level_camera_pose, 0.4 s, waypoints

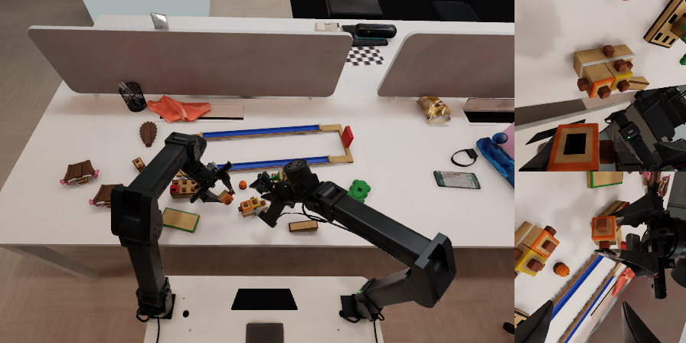R 19 733 388, -71 62 34, -60 -78 17, 53. L -80 792 401, 63 74 -23, 72 -44 53, 42. Camera 915, 2 85 53, 100 -2 0
R505683347429562534440422517053 L480698350563574477572456553042

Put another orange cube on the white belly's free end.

R496683345426557537442419510053 L480696351567571477565460565000
